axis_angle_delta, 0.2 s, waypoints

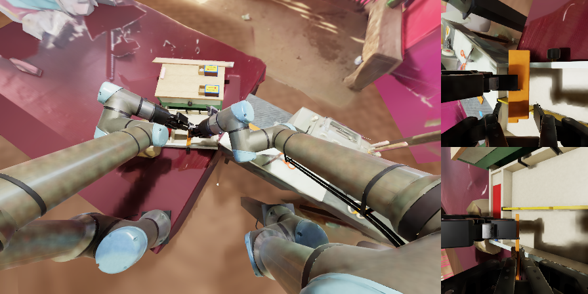R 416 124 120, 5 70 -71, -5 -71 -71, 5. L 461 140 119, -6 -70 -71, 5 71 -71, 50. Camera 180 -2 680, 30 -3 -95, -3 -100 2

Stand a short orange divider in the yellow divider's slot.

right position: 0.0 0.0 0.0; gripper: 0.0
left position: 0.3 1.6 1.3; rotation: 0.96 0.26 -0.06 0.1; gripper: 5.0
